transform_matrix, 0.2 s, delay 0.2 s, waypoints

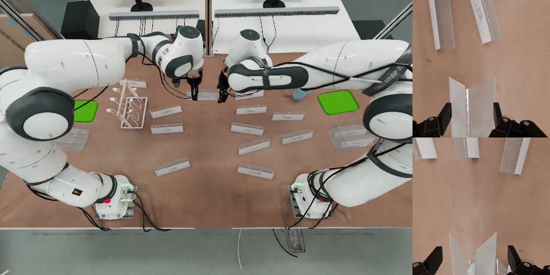R 461 -42 210, 0 23 -97, -100 0 0, 88. L 465 83 216, 2 2 -100, 100 -1 2, 60. Camera -53 22 936, 35 1 -94, -1 -100 -1
right matrix: 0.001 -1.000 -0.004 0.461 -0.974 -0.002 0.227 -0.042 -0.227 0.004 -0.974 0.210; gripper: 0.088
left matrix: 0.014 1.000 0.020 0.465 1.000 -0.014 0.023 0.083 0.024 0.019 -1.000 0.216; gripper: 0.060

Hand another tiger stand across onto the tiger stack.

right matrix: -0.015 -1.000 -0.003 0.468 -0.978 0.014 0.210 -0.035 -0.210 0.006 -0.978 0.201; gripper: 0.089
left matrix: 0.012 1.000 -0.003 0.468 1.000 -0.012 0.002 0.070 0.002 -0.003 -1.000 0.211; gripper: 0.020
